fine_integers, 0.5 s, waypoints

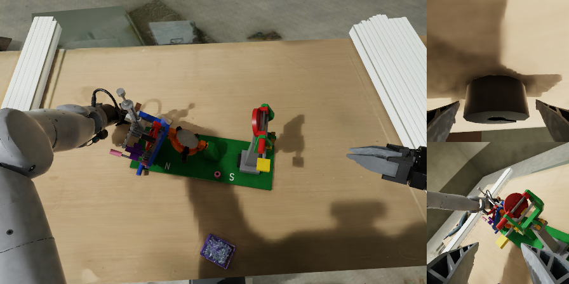R 278 -246 341, 47 81 -35, 53 -58 -62, 42. L 624 299 23, 67 -23 -71, 33 94 0, 77. Camera 101 15 757, 46 -2 -89, -5 -100 0
27759,-24640,34079,-20126,-3160,-8982,4203,62403,29852,2256,3985,23280,-1625,7660

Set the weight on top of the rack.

27760,-24599,34137,-20170,-3126,-9014,4114,62403,29852,2256,4053,23335,-1687,1375
